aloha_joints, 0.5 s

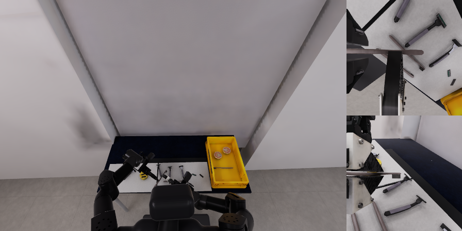R joints -32 -30 85 -89 -121 -19 -11, 472 92 110, 58 61 -54, -18 -55 -81, 8. L joints -58 29 -76 -55 49 57 -51, 445 146 121, -18 -55 -81, -58 -61 54, 21. Camera -55 -47 1398, 69 4 -73, 2 -100 -4
[-1.019, 0.498, -1.330, -0.961, 0.849, 0.990, -0.882, 0.26, -0.565, -0.526, 1.490, -1.553, -2.118, -0.331, -0.197, 0.09]

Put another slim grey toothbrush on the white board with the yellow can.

[-1.001, 0.451, -1.339, -0.902, 0.831, 0.952, -0.883, 0.45, -0.565, -0.526, 1.490, -1.553, -2.118, -0.330, -0.197, 0.00]
